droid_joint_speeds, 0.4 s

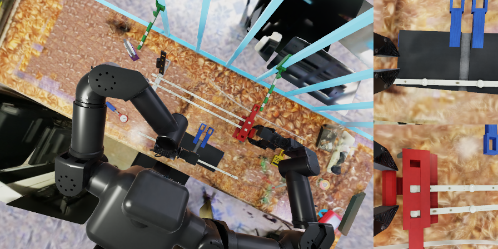R joints 88 -110 -67 -96 -25 10 58, 422 -308 15, -3 35 -94, 100 7 0, 56. L joints -114 16 -116 -135 143 49 47, 168 37 77, 0 0 -100, -99 -11 0, 19. Camera 295 32 996, -1 -1 -100, 52 -86 0

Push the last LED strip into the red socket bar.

[0.00, 0.00, 0.00, 0.00, 0.00, 0.00, 0.00, 0.86, 0.12, -0.06, -0.02, -0.03, 0.01, -0.10, 0.16, 0.81]
